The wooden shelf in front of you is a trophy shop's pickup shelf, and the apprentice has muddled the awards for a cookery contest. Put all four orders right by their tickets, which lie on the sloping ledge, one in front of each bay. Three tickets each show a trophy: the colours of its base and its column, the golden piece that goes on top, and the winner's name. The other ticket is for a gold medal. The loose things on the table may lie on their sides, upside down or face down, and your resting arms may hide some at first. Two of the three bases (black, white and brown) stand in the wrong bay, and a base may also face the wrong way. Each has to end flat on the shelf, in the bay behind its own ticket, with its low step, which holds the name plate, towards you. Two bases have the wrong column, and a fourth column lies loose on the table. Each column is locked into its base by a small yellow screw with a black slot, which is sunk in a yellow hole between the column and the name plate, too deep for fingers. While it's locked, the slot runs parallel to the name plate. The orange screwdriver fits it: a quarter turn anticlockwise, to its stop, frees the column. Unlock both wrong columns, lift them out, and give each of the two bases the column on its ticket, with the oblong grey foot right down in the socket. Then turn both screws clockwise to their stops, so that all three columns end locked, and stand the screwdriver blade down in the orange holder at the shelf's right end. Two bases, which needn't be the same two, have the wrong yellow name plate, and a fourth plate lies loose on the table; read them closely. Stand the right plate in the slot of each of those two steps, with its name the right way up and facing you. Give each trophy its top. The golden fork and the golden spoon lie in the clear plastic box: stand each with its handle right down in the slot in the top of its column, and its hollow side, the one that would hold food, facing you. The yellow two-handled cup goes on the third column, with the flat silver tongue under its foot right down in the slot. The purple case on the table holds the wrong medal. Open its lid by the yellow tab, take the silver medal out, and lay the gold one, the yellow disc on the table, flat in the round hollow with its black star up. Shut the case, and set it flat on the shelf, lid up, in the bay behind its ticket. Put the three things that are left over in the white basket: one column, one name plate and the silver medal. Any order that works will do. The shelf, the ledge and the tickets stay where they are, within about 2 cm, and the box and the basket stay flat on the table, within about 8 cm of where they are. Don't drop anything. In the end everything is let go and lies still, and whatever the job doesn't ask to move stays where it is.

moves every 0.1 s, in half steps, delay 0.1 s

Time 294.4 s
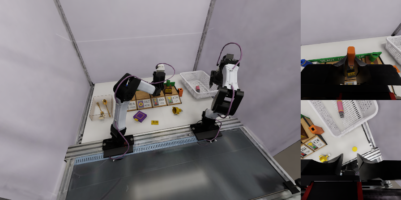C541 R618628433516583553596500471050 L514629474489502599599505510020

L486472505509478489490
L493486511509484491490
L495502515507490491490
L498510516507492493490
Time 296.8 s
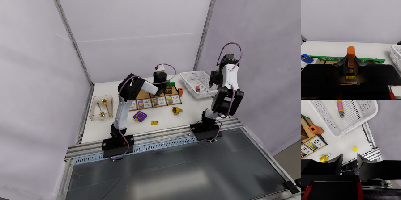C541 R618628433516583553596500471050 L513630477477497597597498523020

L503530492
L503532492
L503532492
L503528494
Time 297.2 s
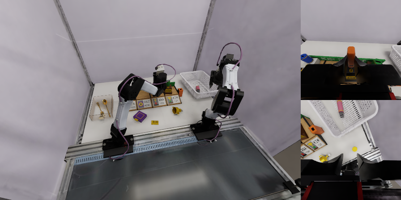C541 R618628433516583553596500471050 L512630476477497597597498523020

L502520498
L502510500
hold
hold
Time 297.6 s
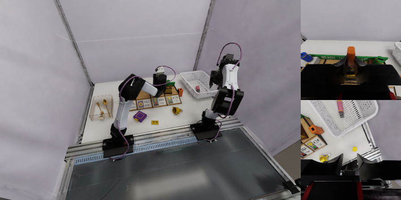C541 R618628433516583553596500471050 L512634476477498597597500523020

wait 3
L502498498
L504498498
L504498498
L504498498
hold
hold
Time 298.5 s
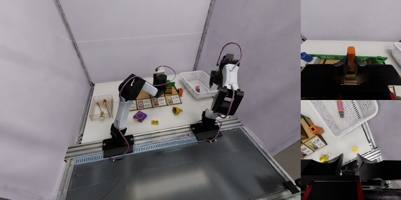C541 R618628433516583553596500471050 L513633476477498597597500523020

hold
hold
L502498500
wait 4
L502502502
L502506502502500498490
L502512502
L502518502500500500490
L502514500
L500508500
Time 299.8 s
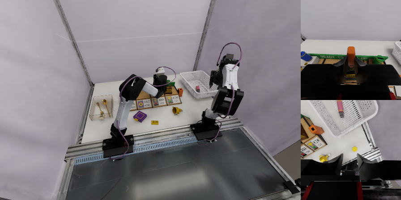C541 R618628433516583553596500471050 L513636476477499597597501523020

hold
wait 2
L500500502502508498490
L502500504502516498490
L504502504502524500490
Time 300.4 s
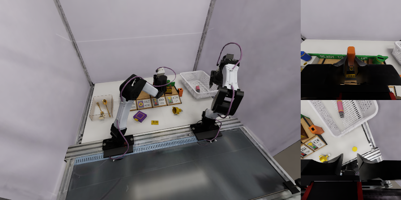C541 R618628433516583553596500471050 L513636476478499597597501522020

L510496503502530500490
L514492503502538500490
L518492502502544500490
L522492500502552500490
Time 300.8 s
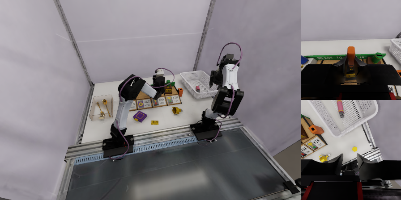C541 R618628433516583553596500471050 L513637476489498599599500511020

L526492497502558500490
L530492495500566502490
L531492493500572500490
L533494489500578500490
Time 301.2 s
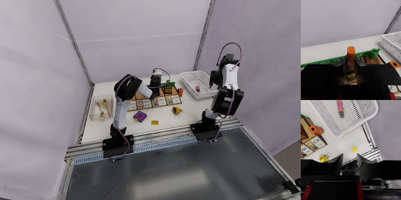C541 R618628433516583553596500471050 L515637476513498599599502487020

L534494483500584500490
L534494477500588500490
L533496471500592502490
L529496465500594502490
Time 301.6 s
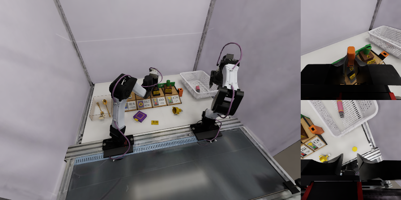C541 R618628433516583553596500471050 L516637477541498591591501459020

L526498461500594502490
L522498462500592502490
L521498464500592502490
L521498470500588502490
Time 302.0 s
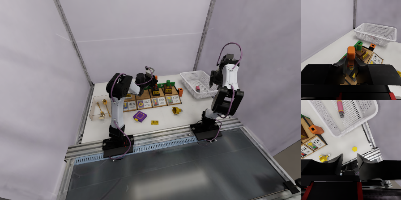C541 R618628433516583553596500471050 L516637475572498569569501428020

L517498470498584502490
L513498471498578502490
L509498471498574504490
L505496473498566502490
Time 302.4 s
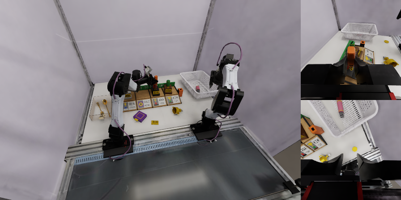C541 R618628433516583553596500471050 L518637474592497540540501408020

L504496476498560502490
L502496478498552502490
L500496480498546502490
L498496482496540502490
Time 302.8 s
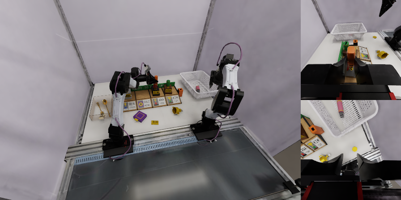C541 R618628433516583553596500471050 L518637473599497515515501401020

L496496484496536502490
L497494488498530502490
L497494490498526502490
L495494492498518502490
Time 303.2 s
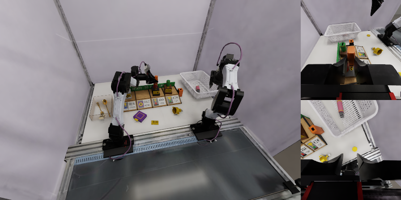C541 R618628433516583553596500471050 L518637472600498501501501400020

L495494494498512502490
L495494494498508502490
L496494496498506502490
L496494496498506502490
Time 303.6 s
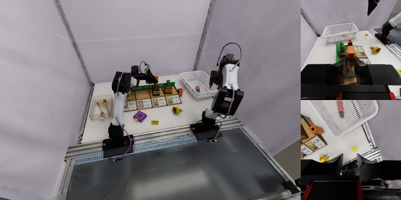C541 R618628433516583553596500471050 L518637472600498496496502400020

L496496496
L496496498
L496500498
L496502500
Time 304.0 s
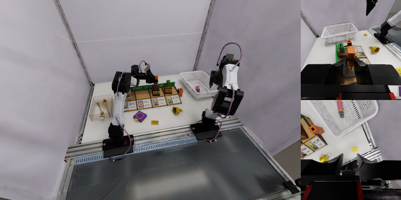C541 R618628433516583553596500471050 L519636471600498494494502400020

L496504500
L496502500
L496502500
hold
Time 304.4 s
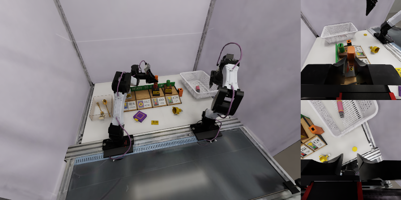C541 R618628433516583553596500471050 L518636472600498494494502400020

hold
hold
hold
hold
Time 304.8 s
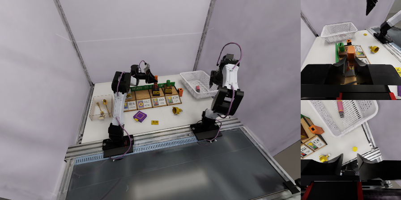C541 R618628433516583553596500471050 L518636472600499494494501400020

hold
L502498502500496498490
L502498504500492498490
L501496506500490498490
L500498504498488498490
L502496504498486498490
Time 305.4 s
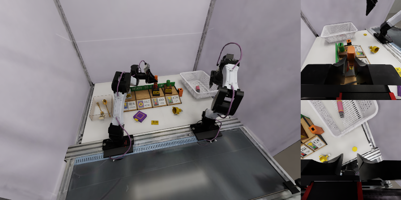C541 R618628433516583553596500471050 L518636472600499494494501400020

L504494504500486498490
L504488502502486498490
L504486502502486498490
L502480502502486498490
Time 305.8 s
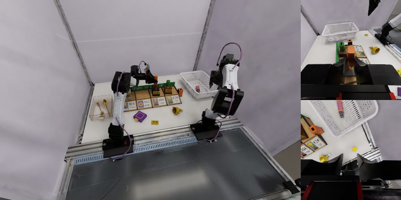C541 R618628433516583553596500471050 L518637472600498498498499400020

L502476502502488500490
L502466500502490500490
L502456498504492500490
L502444496506494499490
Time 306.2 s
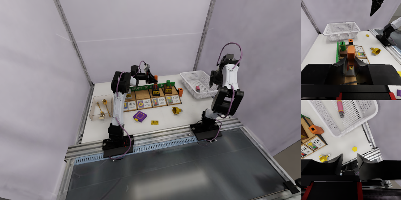C541 R618628433516583553596500471050 L518636473600499501501497400020

L501432492508496499490
L503438492508496497490
L504446496510496497490
L504454498512498497490
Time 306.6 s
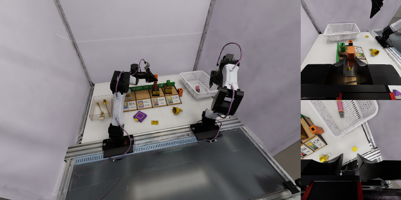C541 R618628433516583553596500471050 L517633472600499502502495400020

L504462500512498497490
L504462500512496497490
L504462500512496497490
L502462500512496497490
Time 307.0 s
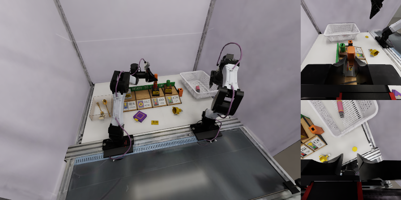C541 R618628433516583553596500471050 L517632472600499502502495400020

L500466502512496499490
L500478502508498499490
L500494504
L501506506
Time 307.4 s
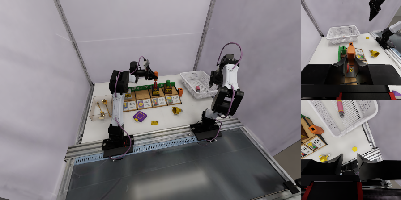C541 R618628433516583553596500471050 L517627472600498503503500400020

L500510504
L500510504
L500512502
L500510502
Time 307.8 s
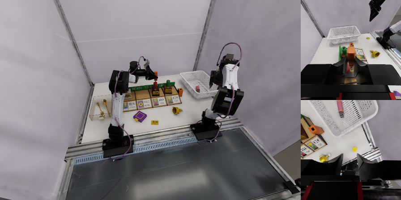C541 R618628433516583553596500471050 L517626472600498504504501400020

L500510502
L500510502
L500510502
L500510500
